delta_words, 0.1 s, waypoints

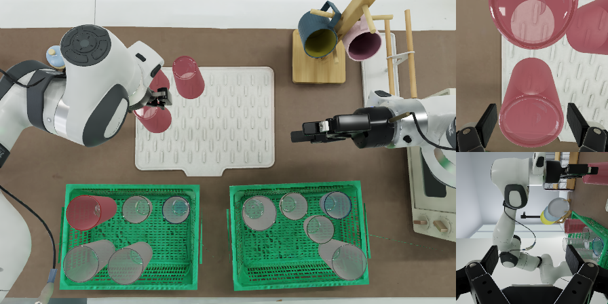R 134 540 92, -100 1 -9, 1 100 0, 87. L -196 750 195, 0 100 -1, 100 0 9, 80. Camera 879, 2 99 11, 100 -2 0

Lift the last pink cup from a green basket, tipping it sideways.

R up 1 tipaway 0 open 1 L left 1 up 40 near 6 tipaway 0 close 1
